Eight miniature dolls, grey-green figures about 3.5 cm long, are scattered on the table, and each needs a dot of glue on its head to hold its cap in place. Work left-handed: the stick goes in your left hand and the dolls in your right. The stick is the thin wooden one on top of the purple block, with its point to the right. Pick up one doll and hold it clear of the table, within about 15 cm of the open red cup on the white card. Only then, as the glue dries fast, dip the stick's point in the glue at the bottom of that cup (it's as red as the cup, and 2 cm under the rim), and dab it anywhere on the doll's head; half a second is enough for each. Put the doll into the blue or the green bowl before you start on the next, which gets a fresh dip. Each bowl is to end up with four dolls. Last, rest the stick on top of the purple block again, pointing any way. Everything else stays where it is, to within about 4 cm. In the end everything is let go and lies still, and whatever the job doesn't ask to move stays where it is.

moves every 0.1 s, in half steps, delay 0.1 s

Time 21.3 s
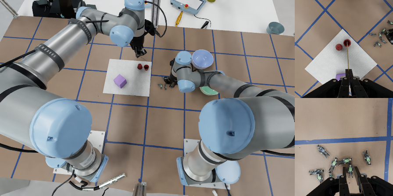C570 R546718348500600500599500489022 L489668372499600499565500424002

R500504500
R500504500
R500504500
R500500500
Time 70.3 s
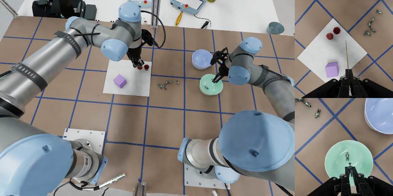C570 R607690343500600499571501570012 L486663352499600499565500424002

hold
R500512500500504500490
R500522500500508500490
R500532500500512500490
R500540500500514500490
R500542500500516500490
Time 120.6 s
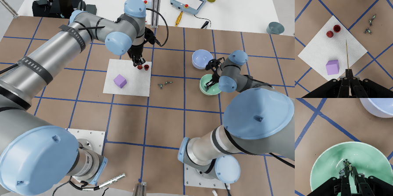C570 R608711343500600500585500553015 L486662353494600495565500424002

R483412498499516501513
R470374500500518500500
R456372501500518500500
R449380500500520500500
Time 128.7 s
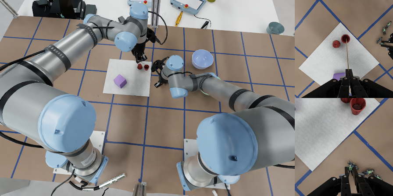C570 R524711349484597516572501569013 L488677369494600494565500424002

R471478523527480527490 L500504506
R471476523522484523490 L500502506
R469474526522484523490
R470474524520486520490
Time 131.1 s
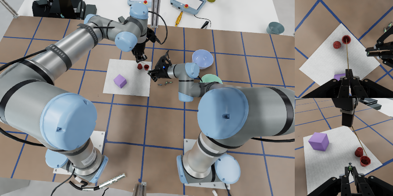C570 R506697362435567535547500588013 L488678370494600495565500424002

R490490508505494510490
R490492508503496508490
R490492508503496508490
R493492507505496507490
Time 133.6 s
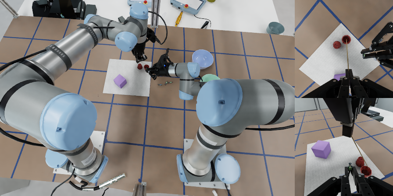C570 R502694365426558534542500591013 L488678370494600495565500424002

L500532500
L500536500
L500538500
L500538500
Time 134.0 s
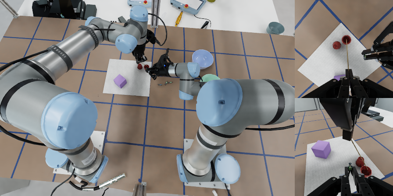C570 R502694365426558534542500591013 L488681370494600495565500424002

L500538500
L500538500
L500536500
L500528500
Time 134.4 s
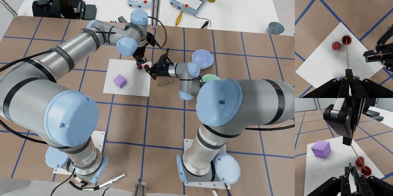C570 R502694365426558534542500591013 L488685370494600495565500424002

L500522500
L500514500
L500510500
L500506500
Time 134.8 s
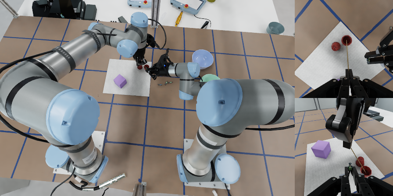C570 R502694365426558534542500591013 L488688370494600495565500424002

L500506500
L500478500
L500450500
L495408479
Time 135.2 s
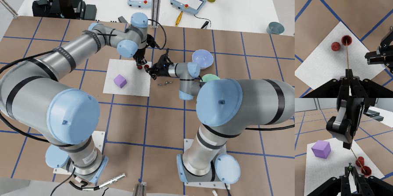C570 R502694365426558534542500591013 L488688370494600494565500424002

L489370461
L481354429
L474350404
L477384418
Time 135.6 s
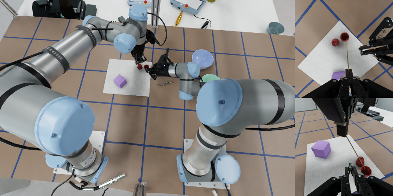C570 R502694365426558534542500591013 L487675366494600494565500424002

L477406421
L481422429
L486444447
L491462465
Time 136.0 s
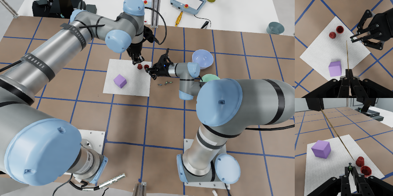C570 R502694365426558534542500591013 L484663356494600494565500424002

L495476479
L497486489
L500492494
L500494497
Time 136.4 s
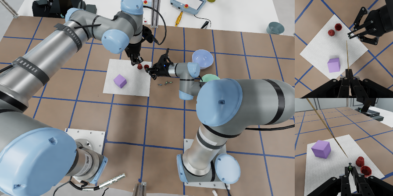C570 R502694365426558534542500591013 L483659353494600494565500424002

L500496497
hold
hold
hold
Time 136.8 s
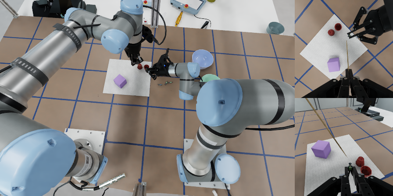C570 R502694365426558534542500591013 L483659353494600494565500424002

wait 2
L504502501
L506502500
L508502500
L510504501
L509502502
L509502502
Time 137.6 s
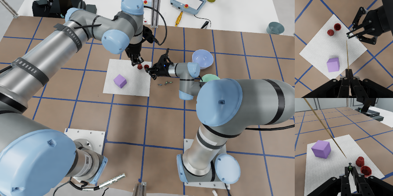C570 R502694365426558534542500591013 L484659352494600494565500424002

L509500502
L509500502
L509500502
L509502502
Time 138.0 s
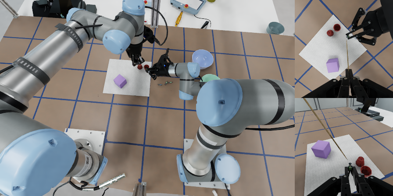C570 R502694365426558534542500591013 L485659352494600494565500424002

L509502502
L509502502
L506504503
L506504503
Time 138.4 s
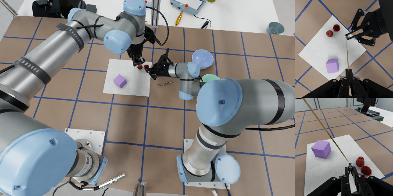C570 R502694365426558534542500591013 L486659352494600494565500424002

L504506501
L504506501
L501508501
L500508500
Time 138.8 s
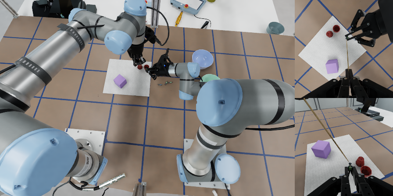C570 R502694365426558534542500591013 L486660352494600495565500424002

L500508500
L500506500
L500506500
L500504500
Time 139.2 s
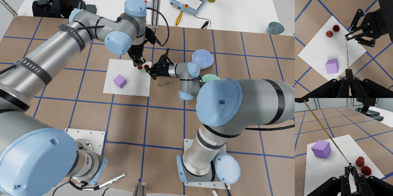C570 R502694365426558534542500591013 L486660352494600495565500424002

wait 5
L501500501
L501498501
L502498504
L503498505
L503500505
L502502504
L502504504
L501504501
L501504501
hold
hold
hold
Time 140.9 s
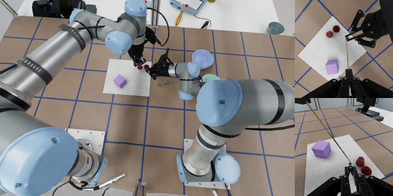C570 R502694365426557534542501591013 L487661353494600495565500424002

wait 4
R506502505
R520508523496506496490
R542514549490514491490
R574524577479522484490
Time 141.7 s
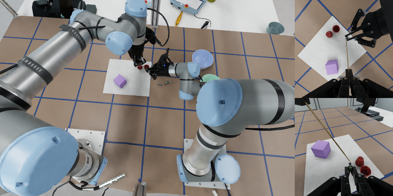C570 R503694366426558535543500590013 L487661353494600494565500424002

R606532603471532479490
R638536621463540472490
R670534631456548468490
R700530631451552464490
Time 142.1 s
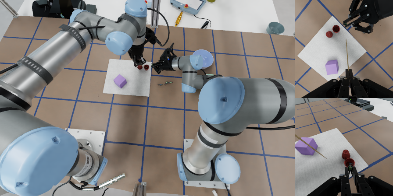C570 R514698377436568536553506584013 L487661353494600494565500424002

R725520621447556460490
R745508604444558458490
R692502573457546467490
R700490556456546466490
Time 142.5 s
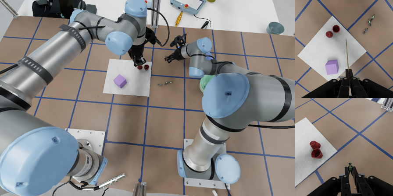C570 R540700393456584533572512568013 L487661353494600494565500424002

R706476537456546466490
R722462522453548463490
R730450507453548460490
R725440492453544460490
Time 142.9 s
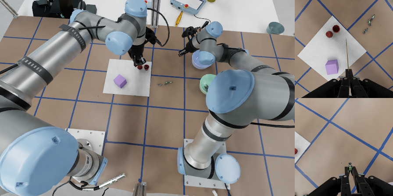C570 R565698399475594523586511550013 L487661353494600494565500424002

R707434479455540463490
R681434472461534468490
R647442471467528473490
R606454474476520481490
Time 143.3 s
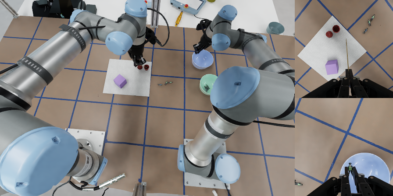C570 R592689397495600506595503532013 L487661353494600494565500424002

R567472482484514488490
R538484488493508493490
R519494493496504496490
R510498495
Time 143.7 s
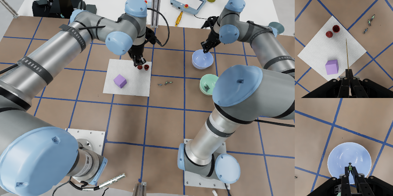C570 R600686395500600500596500527013 L487661353494600494565500424002

R504500498
hold
hold
hold
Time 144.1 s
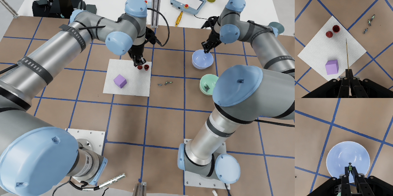C570 R601685395500600500596500526013 L487661353494600494565500424002

hold
R500508500499504501490 L493492507
R500512500499508501490 L487486518
R500518500500512500490 L480480525
R500520500500514500490 L477478528
R500522500500516500490 L476478530
R499524499500518500490 L473478530
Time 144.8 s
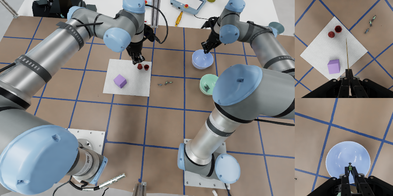C570 R601687395500600499598500522013 L485659355494600495565500424002

R499524499500518500490 L472478531
R499522499500518500490 L473478530
R499528499500522500490 L480484522
R499532499500526500490 L487490515
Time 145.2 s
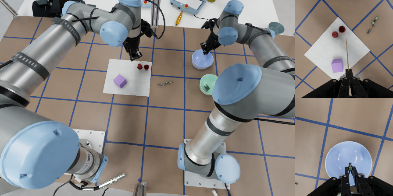C570 R601690394500600499599500514013 L481655359494600495565500424002

R499538499500530500490 L492496509
R499540499500532500490 L496500504
R500542497500532500490
R500544497500534500490
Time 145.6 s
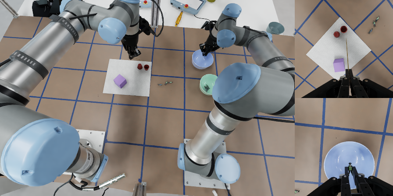C570 R601693394500600499600500503013 L480655360494600495565500424002

R500544497500534500490
R501544499500534500490
R500544500500534500490
R500544500500534500490
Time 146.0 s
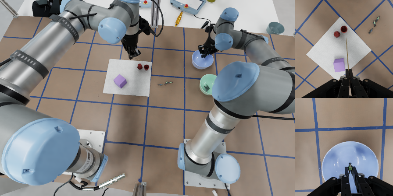C570 R601699394500600499599500487013 L480655360494600494565500424002

R499546499500534500490
R499546499500534500490
R500546497500536500490
R500544497500536500490
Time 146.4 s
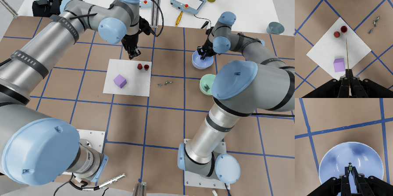C570 R601704394500600499597500474013 L480655360494600495565500424002

R500544497500536500490
R499544499500534500490
R499544499500534500490
R499544499500534500490
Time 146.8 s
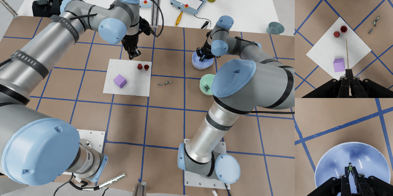C570 R601709394500600499592500460013 L481655360494600494565500424002

R499532499500526500518
R499522499500518500518
R499500499500516500518
R499484499500518500518
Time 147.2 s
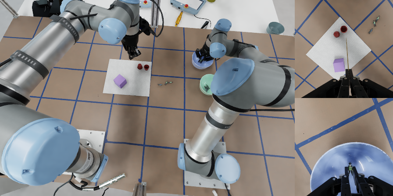C570 R601713394500600499586500450015 L481655360494600494565500424002

R499470499500522500513
R499458499500524500500
R500454500503522500500
R496452499503520500500
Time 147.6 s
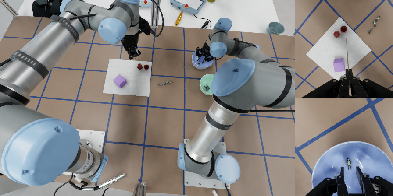C570 R601710394500600499582500443031 L480655360494600494565500424002

R494452497503518500500
R490452496500518500500
R488452495500516500500
R486452495500516500500
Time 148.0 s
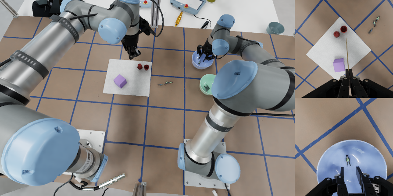C570 R600704393500600499576500435031 L480655360494600494565500424002

R486454495500514500500
R487458494500512500500
R488462495500510500500
R488464495501510499500
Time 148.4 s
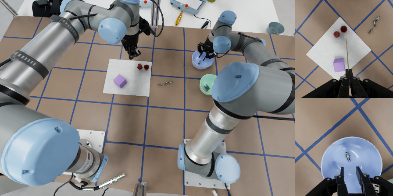C570 R599700392500600499573500431031 L480655360494600494565500424002

R490468496501508499500
R491474498503508500500
R491476498501508501500
R490478496501508501500
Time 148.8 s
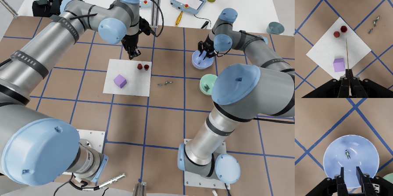C570 R598696392500600499570500429031 L480655360494600494565500424002

R490480496500510500500
R490482496500510500500
R490482496500508500500
R493484496500508500500
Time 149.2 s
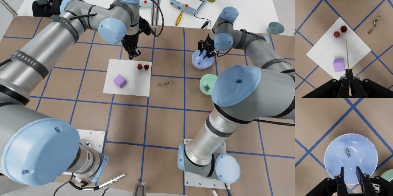C570 R597694391500600499567500426031 L480655360494600494565500424002

R493484496500508500500
R493486496500506500500
R493486499501506499500
R493488499
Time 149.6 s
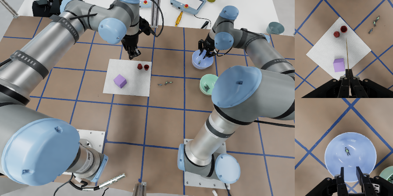C570 R596693391500600499564500423031 L480655360494600494565500424002

R493488499501506499500
R494490497
R494490497
R494490497500504500500
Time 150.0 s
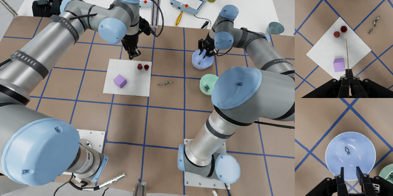C570 R596692391500600500563500422031 L480655360494600494565500424002

R494490497500504500500
R494490497501504501500
R494490497501506501500
R494490497
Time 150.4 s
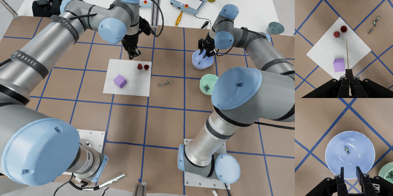C570 R595691390500600499561499421031 L480655360494600494565500424002

R494490497
R494494497
R496494499
R496496499
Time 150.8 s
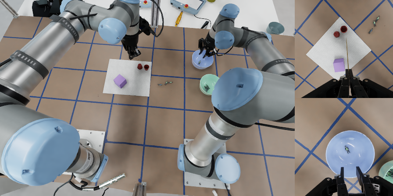C570 R595690390500600500560500420031 L480655360494600494565500424002

R496498499
R496498499
R497498500
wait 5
R493502499500502500500
R471508493500508500500
R437518486500514500500
R398528476500522500500
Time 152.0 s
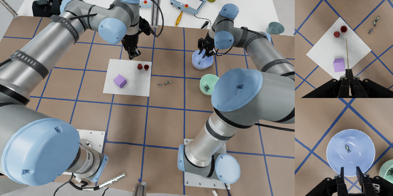C570 R592690390499600500558500419031 L480655360494600495565500424002

R359540462500528500500
R327550447499536499500
R302558430499542499500
R287562411499546499500
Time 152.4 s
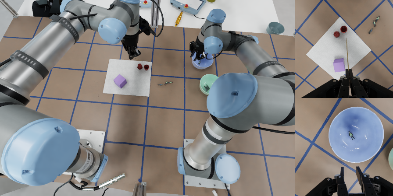C570 R578694386499600500550500413031 L480655360494600495565500424002

R280564394500550500500
R281566379500550500500
R290564368500550500500
R307560365500548500500
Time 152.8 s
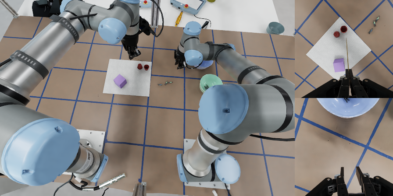C570 R551702374500600500532500405031 L480655360494600495565500424002

R329554368500544500500
R356548376500540500500
R385538394500532500500
R419528419500524500500
